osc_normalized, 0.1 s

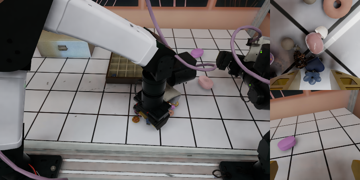R 362 -337 101, 97 -11 -22, -13 -98 -11, 93. L 153 -32 19, 0 -1 -100, -72 -70 1, 31. Camera -151 4 468, 69 3 -72, 3 -100 -1

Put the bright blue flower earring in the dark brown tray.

[0.000, 0.000, 0.000, 0.000, 0.000, 0.000, -1.00, 0.000, 0.000, 0.000, 0.000, 0.000, 0.000, 0.44]
